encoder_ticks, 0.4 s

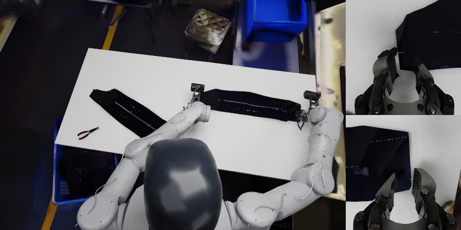R joints -24 -22 32 -43 -12 -10 59, 462 -687 20, 37 -11 -92, -28 -96 0, 27. L joints 25 -108 -29 -48 50 46 -60, 538 -133 18, 52 -9 -85, -16 -99 1, 26. Camera 74 6 1144, 34 0 -94, -2 -100 -1
1779,1796,2413,1560,1917,1932,2716,27,2330,824,1721,1501,2617,2566,1363,26

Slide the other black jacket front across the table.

1781,1793,2414,1578,1913,1918,2713,0,2336,841,1724,1480,2619,2568,1357,0
